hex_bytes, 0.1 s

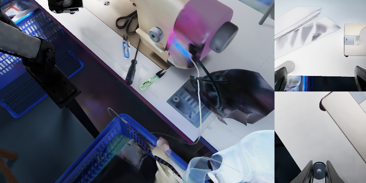R -242 503 576, -11 88 46, 99 4 16, 19. L -356 262 786, 31 89 33, 73 0 -68, 98. Camera 559, -2 89 45, 100 2 0

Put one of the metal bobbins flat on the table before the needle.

7FF7E28898048147EFD92800800800800800800000
